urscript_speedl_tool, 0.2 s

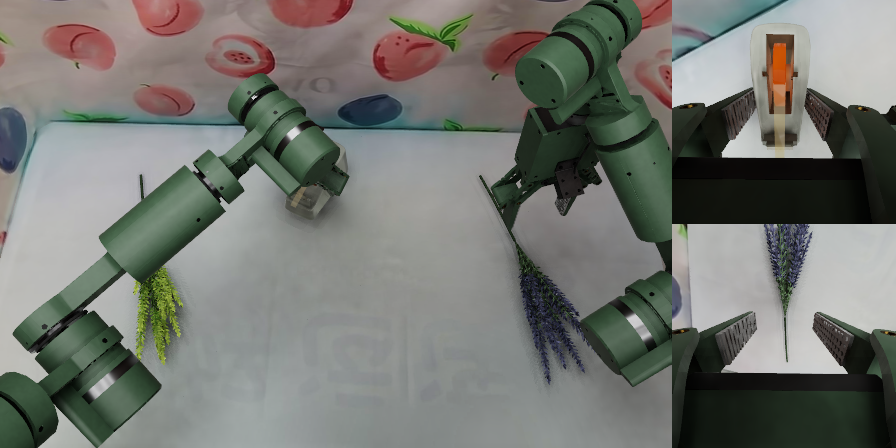R 277 800 429, 6 100 -6, -97 4 -26, 70. L -33 871 528, 16 95 29, 88 0 -48, 57. Camera 921, 0 89 46, 100 0 0

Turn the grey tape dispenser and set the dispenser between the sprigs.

speedl(in_tool([0.000, 0.000, 0.000, 0.00, 0.00, 0.00]), a=5) # right
rq_move(40) # right
speedl(in_tool([-0.032, 0.023, -0.018, -0.08, 0.00, 0.25]), a=5) # left
rq_move(206) # left
